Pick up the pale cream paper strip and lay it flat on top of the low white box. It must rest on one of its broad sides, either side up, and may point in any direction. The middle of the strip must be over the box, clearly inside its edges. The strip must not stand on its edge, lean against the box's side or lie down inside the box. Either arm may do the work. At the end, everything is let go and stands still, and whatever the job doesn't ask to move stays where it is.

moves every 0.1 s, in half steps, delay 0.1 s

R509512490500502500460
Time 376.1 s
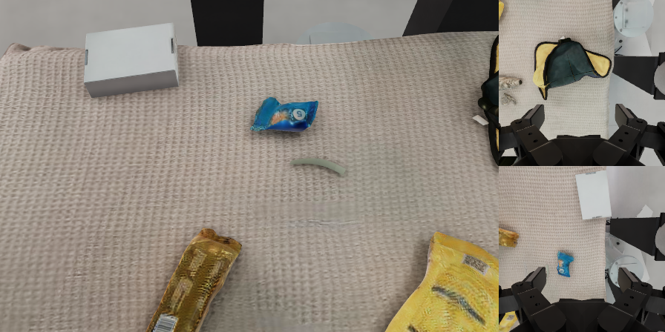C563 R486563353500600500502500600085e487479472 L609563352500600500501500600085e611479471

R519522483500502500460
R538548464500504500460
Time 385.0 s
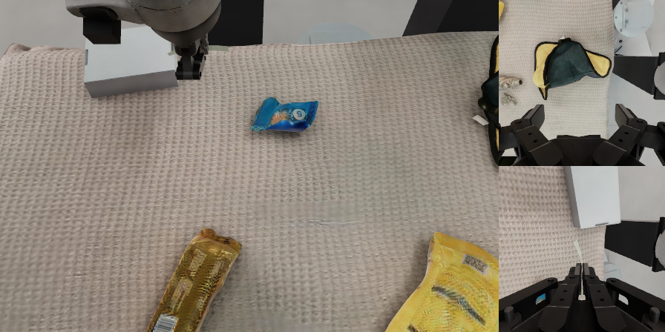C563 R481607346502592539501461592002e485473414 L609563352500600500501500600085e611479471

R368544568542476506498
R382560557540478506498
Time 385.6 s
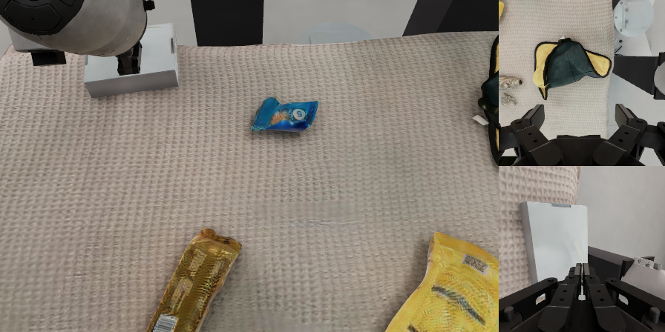C563 R457616362494577563490436576002e479479401 L609563352500600500501500600085e611479471

R477534491508492504498
R479524489504494506498
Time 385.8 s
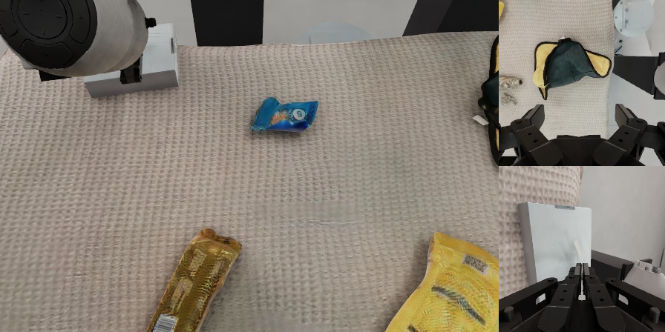C563 R456620363493575566489434574002e478481397 L609563352500600500501500600085e611479471

R481518489500494506498
R481514489500494506498
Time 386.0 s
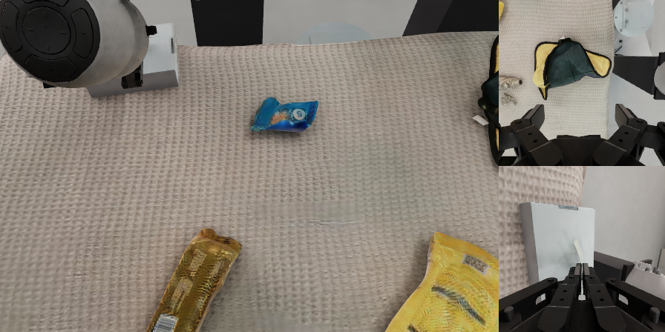C563 R456621363493574567488433573002e477482395 L609563352500600500501500600085e611479471

R481512489498494506498
R481510489498496506498
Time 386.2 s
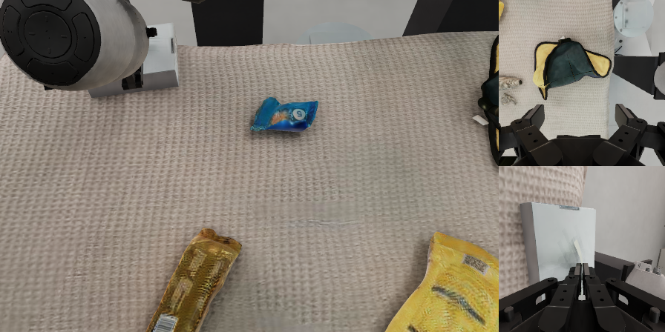C563 R456622363493574567488433573002e477482395 L609563352500600500501500600085e611479471

R481510489498496506498
R481510489498496506498
R481510491500496506498
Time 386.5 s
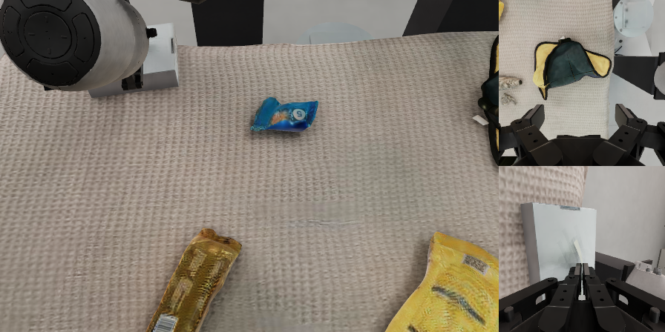C563 R456622362493574567488433573002e477482395 L609563352500600500501500600085e611479471

R484508493500496506498
R490506495
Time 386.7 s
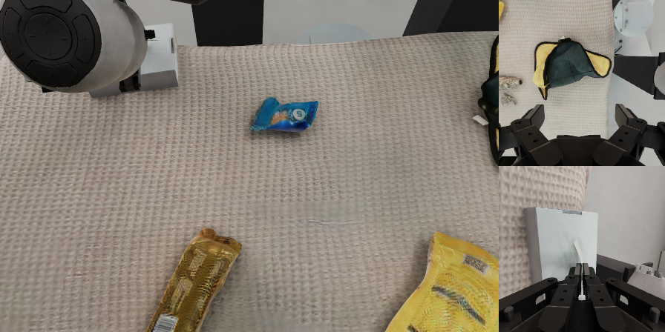C563 R454622362491574567488433573002e477482394 L609563352500600500501500600085e611479471

R496504496
hold
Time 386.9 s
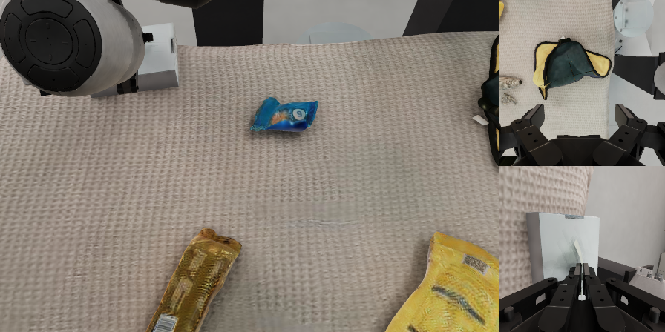C563 R453623362490574567487433573002e477483394 L609563352500600500501500600085e611479471

hold
hold
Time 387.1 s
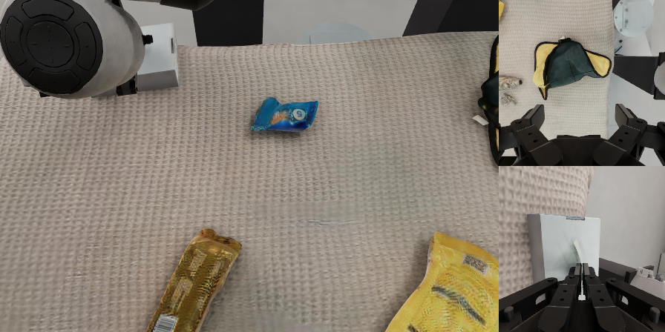C563 R453623361490574567488433573002e477483393 L609563352500600500501500600085e611479471

hold
hold
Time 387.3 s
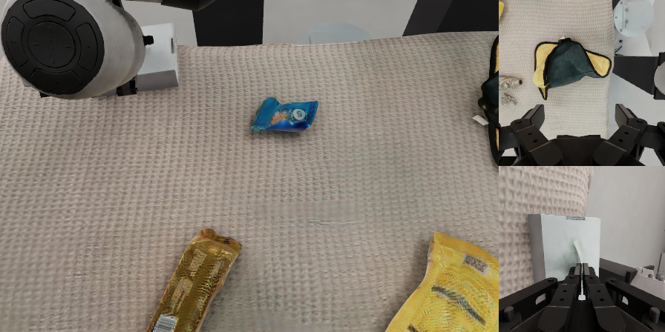C563 R453623361490574566488433573002e477483393 L609563352500600500501500600085e611479471

hold
hold
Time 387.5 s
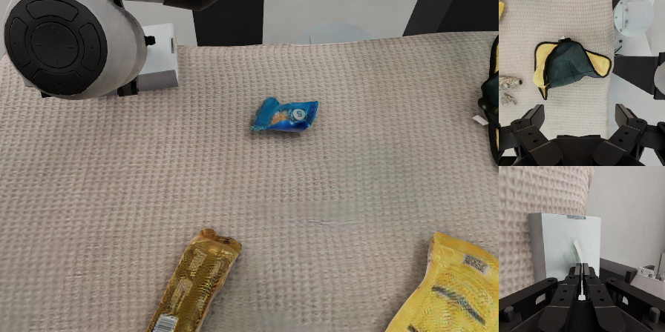C563 R454623361489574566488433573002e477483393 L609563352500600500501500600085e611479471

hold
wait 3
R500498502500500500514
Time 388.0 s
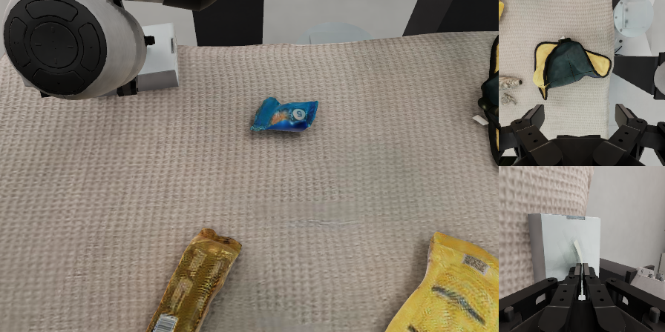C563 R453623361489574566489433573002e477483393 L609563352500600500501500600085e611479471

R500498502500500500505
hold
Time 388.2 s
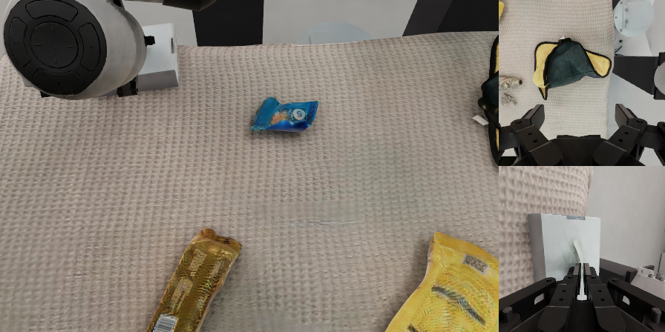C563 R453623361489574566489433573009e477483393 L609563352500600500501500600085e611479471

R500498502500500500494
hold
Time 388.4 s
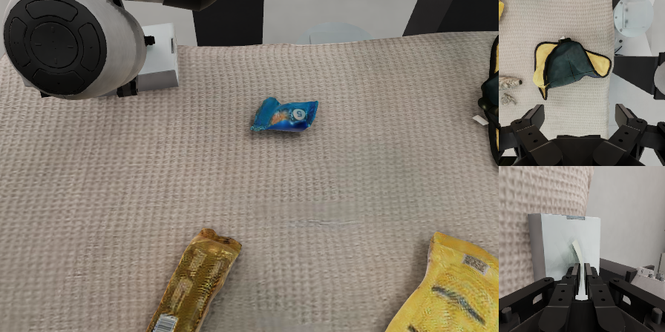C563 R453623361489574566489433573007e477483393 L609563352500600500501500600085e611479471

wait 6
R502498494
R503496486
R506494472
R508490458
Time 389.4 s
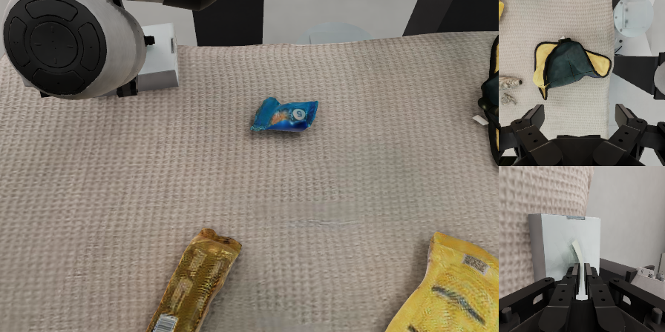C563 R453623361489574566489433573007e477483393 L609563352500600500501500600085e611479471

R509478450500500500509
R513466447502502498509
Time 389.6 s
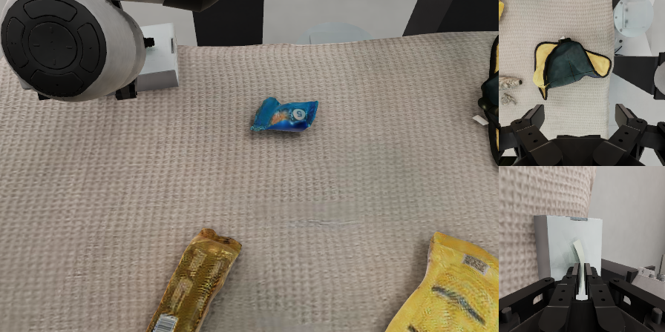C563 R453622358489575566488433574009e478483393 L609563352500600500501500600085e611479471

R513446451502502498530
R517428455502502496524
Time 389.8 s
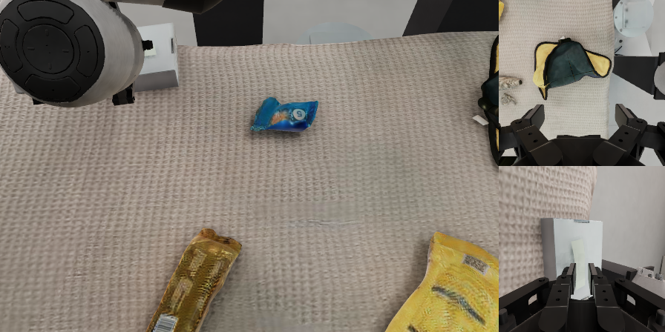C563 R453620356488575565489433574016e478483393 L609563352500600500501500600085e611479471

R518416463502504496540
R520408471500504494540
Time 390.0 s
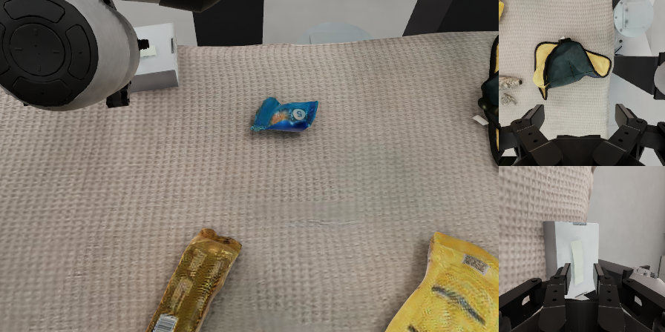C563 R453614352486574566489433573032e479482394 L609563352500600500501500600085e611479471

R519420479500502492540
R519436487500502492540
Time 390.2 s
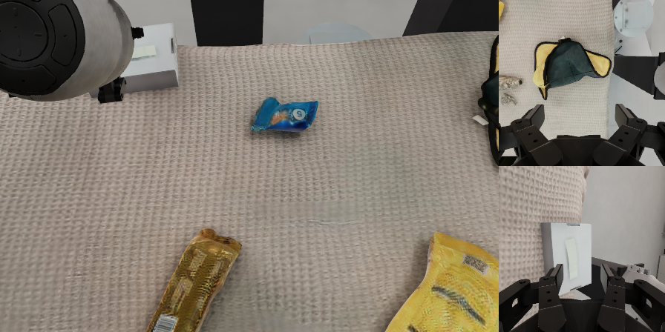C563 R453609351486574566490433573045e479481396 L609563352500600500501500600085e611479471

R518462493501502490531
R520482495503502490522
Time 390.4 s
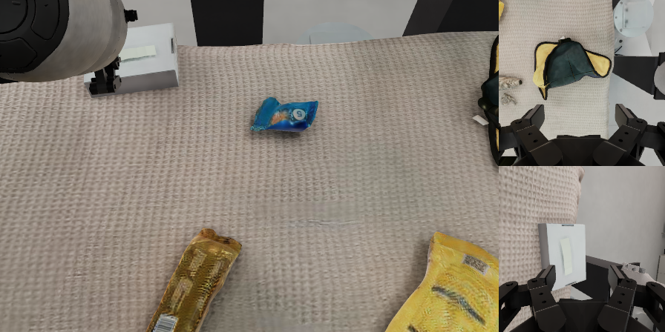C563 R453603350486574566491433574063e480480399 L609563352500600500501500600085e611479471

R520496497503502490513
R518502495502502492500
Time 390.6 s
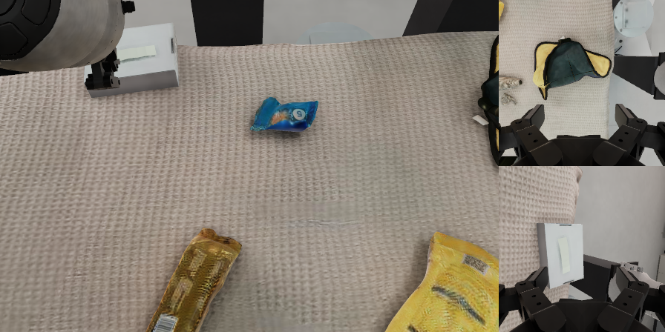C563 R453601350486574566491433574083e480479400 L609563352500600500501500600085e611479471

R518502495502502492500
R518502495502502492500
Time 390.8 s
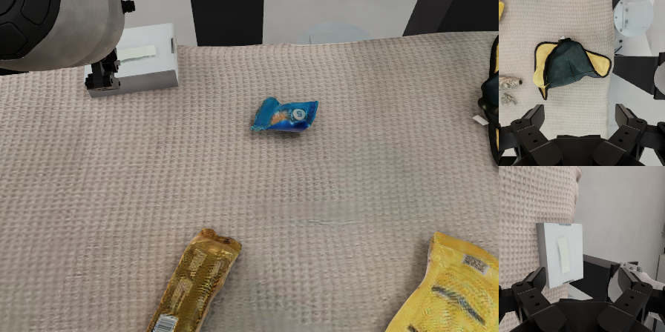C563 R453601350487574566491433574085e480479400 L609563352500600500501500600085e611479471

R514502495502500492500
R508502494
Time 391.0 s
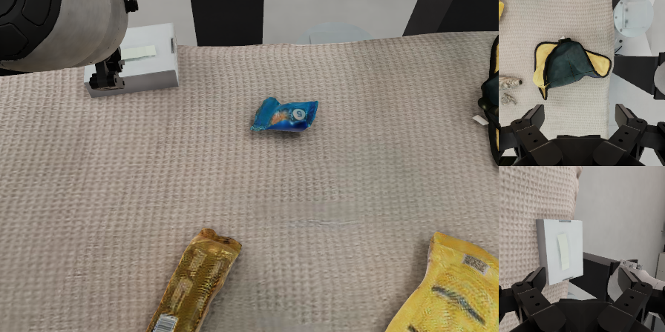C563 R455601350488574566490433573085e480479400 L609563352500600500501500600085e611479471

R502504494
R498504496
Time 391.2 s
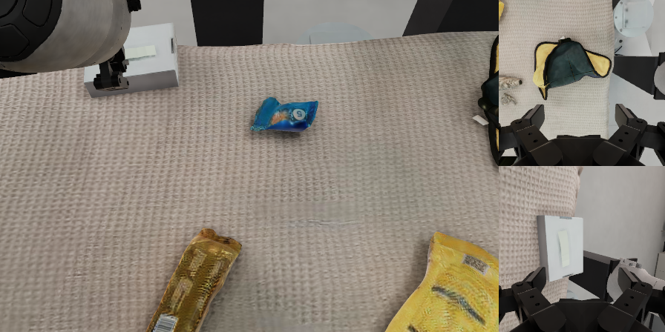C563 R456601349489574566488433573085e480479400 L609563352500600500501500600085e611479471

R496504498
R496502500
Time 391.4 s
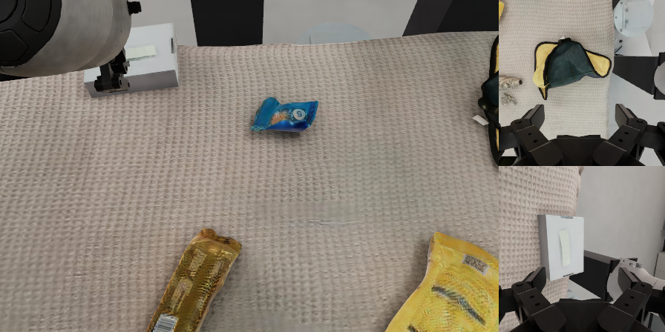C563 R456601349489574566488433573085e480479399 L609563352500600500501500600085e611479471

hold
hold
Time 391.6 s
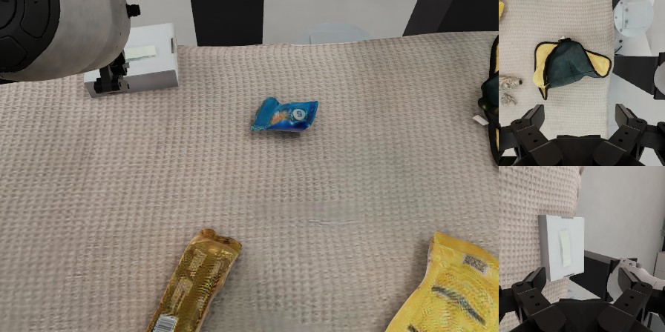C563 R456601349489574567488432573085e480480399 L609563352500600500501500600085e611479471

hold
hold
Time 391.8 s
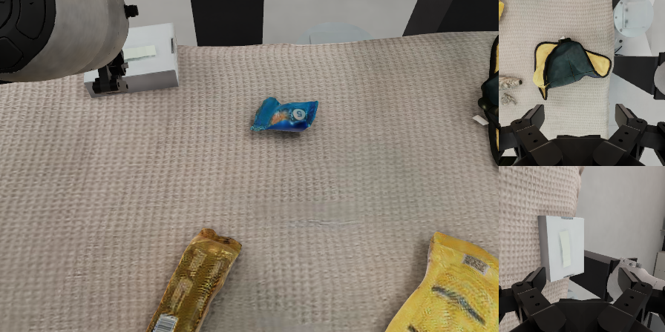C563 R455601349490574567488432573085e480480399 L609563352500600500501500600085e611479471

hold
hold
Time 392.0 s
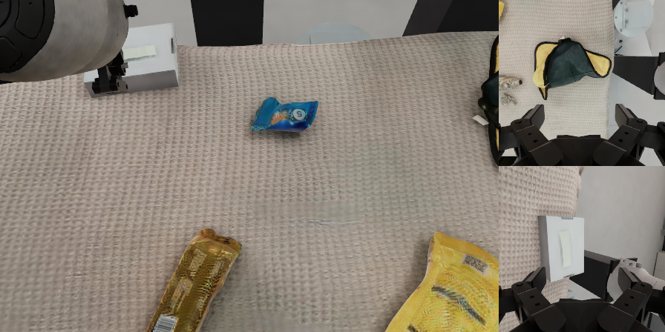C563 R455601349490574567488432573085e480480399 L609563352500600500501500600085e611479471

hold
hold
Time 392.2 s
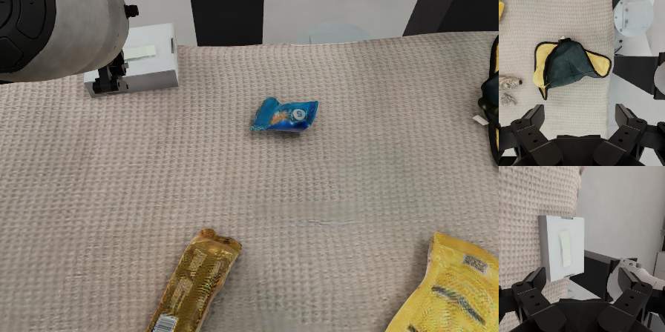C563 R455601349490574567488432573085e480480399 L609563352500600500501500600085e611479471

hold
hold
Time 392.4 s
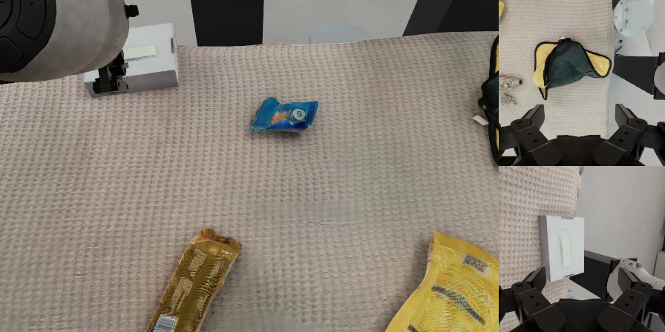C563 R455601349490574567488432573085e480480399 L609563352500600500501500600085e611479471

hold
hold
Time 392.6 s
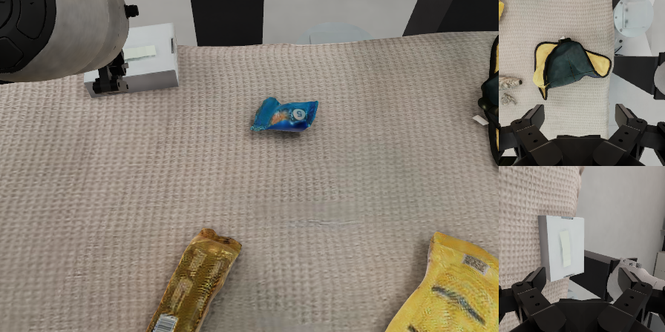C563 R455601349490574567488432573085e480480399 L609563352500600500501500600085e611479471

hold
hold
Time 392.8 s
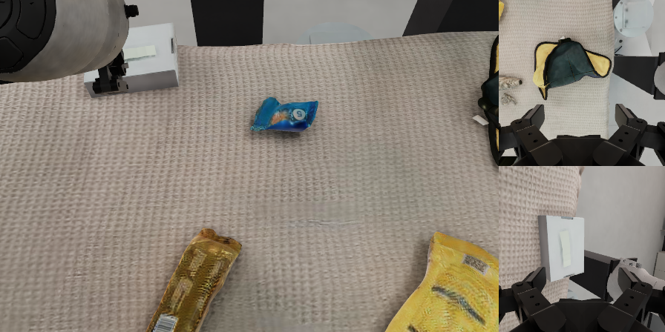C563 R455601349490574567488432573085e480480399 L609563352500600500501500600085e611479471

hold
hold
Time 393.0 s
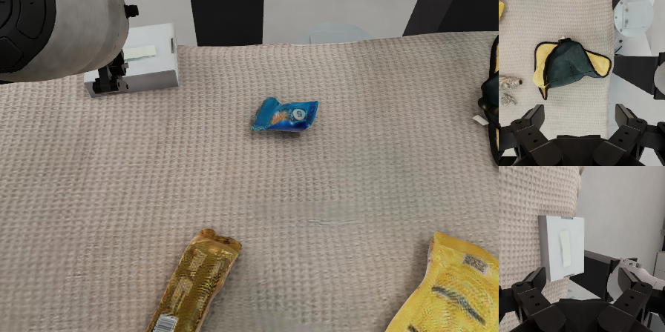C563 R455601349490574567488432573085e480480399 L609563352500600500501500600085e611479471

done
